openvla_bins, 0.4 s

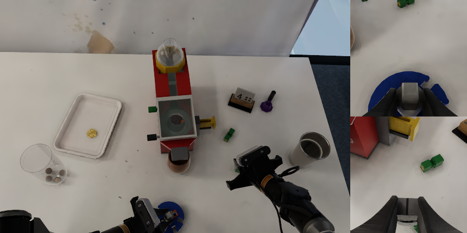R 193 131 784, -30 -27 92, 90 -40 18, 18. L -24 286 760, 73 -8 68, 49 76 -44, 26. Camera 854, 1 -50 -86

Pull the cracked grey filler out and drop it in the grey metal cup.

192 86 113 146 167 211 0 128 128 128 128 128 128 40
